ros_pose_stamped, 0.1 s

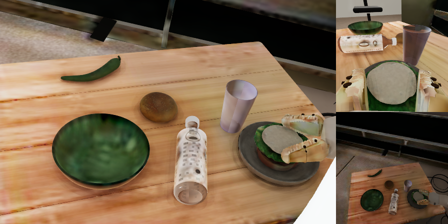R 472 -248 63, 38 87 -31, 92 -40 0, 98. Camera -110 220 704, 71 -24 -67, -20 -97 13
pose: {position: {x: 0.4719, y: -0.2477, z: 0.0633}, orientation: {x: -0.675, y: -0.444, z: -0.493, w: 0.323}}
gripper: {position: 0.0978}

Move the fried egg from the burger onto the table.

pose: {position: {x: 0.4721, y: -0.2477, z: 0.0635}, orientation: {x: -0.675, y: -0.444, z: -0.493, w: 0.323}}
gripper: {position: 0.0909}
